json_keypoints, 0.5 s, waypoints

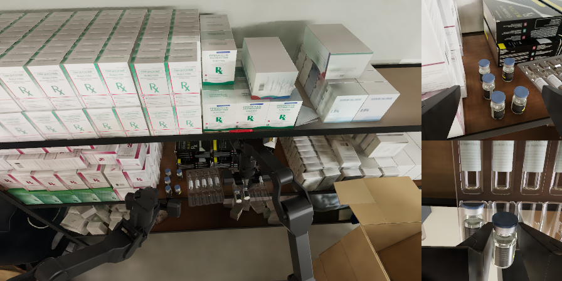R 381 -197 71, -15 -2 -99, 4 -100 2, 16. L 351 127 126, 91 -19 -38, -21 -98 -1, 69. Camera -44 -36 853, 66 -4 -75, -6 -100 0
{"right": {"points": [399.0, -193.9, 189.5, 380.0, -178.6, 70.6, 381.5, -215.1, 71.2]}, "left": {"points": [242.4, 149.6, 171.1, 342.0, 83.5, 125.5, 360.6, 170.4, 126.7]}}

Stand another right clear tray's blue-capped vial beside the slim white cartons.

{"right": {"points": [348.3, -229.8, 208.2, 386.9, -218.5, 94.6, 387.8, -240.7, 94.9]}, "left": {"points": [242.3, 149.6, 171.0, 342.0, 83.7, 125.4, 360.5, 170.2, 126.6]}}
